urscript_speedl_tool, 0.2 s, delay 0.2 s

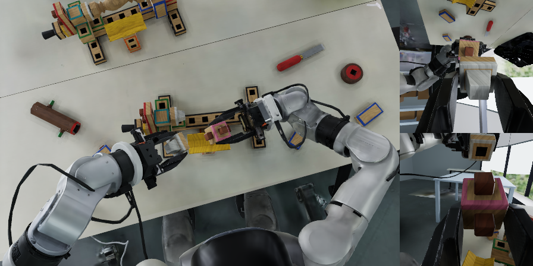R 34 624 107, -90 -21 -38, -38 -8 92, 31. L -42 564 74, 66 65 37, -47 -2 88, 31. Camera 834, 0 99 17, 100 0 0

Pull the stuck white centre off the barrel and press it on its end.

speedl(in_tool([0.005, -0.002, 0.029, -0.03, 0.08, 0.01]), a=5) # right
rq_move(255) # right
speedl(in_tool([-0.001, -0.003, 0.037, 0.02, -0.03, 0.00]), a=5) # left
rq_move(255) # left
